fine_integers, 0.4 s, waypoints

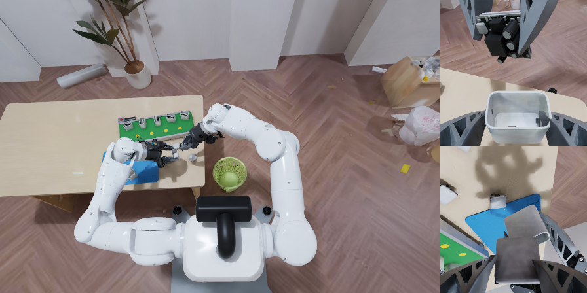R 451 184 213, -14 70 -70, -96 9 28, 37. L 422 236 155, 24 -72 -65, -95 -31 0, 47. Camera -83 3 1227, 46 1 -89, 0 -100 -1
45089,18377,21274,-16454,20228,9644,3695,42160,23558,15539,20064,-14517,9298,4651

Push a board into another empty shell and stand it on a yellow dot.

43426,21327,22122,-21070,14800,8874,2997,42169,23547,15531,20053,-14529,9294,4008
